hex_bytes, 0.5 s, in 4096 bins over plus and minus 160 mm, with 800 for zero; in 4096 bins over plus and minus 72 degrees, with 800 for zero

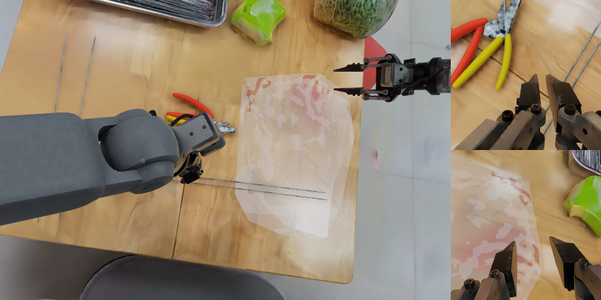R 432 744 371, -65 73 21, -16 -40 90, 36. L 145 790 199, 41 88 22, 46 1 -89, 10. Camera 848, 24 94 26, 97 -25 0

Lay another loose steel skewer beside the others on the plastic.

80080080080080080099E3D438A5C995B791537D29
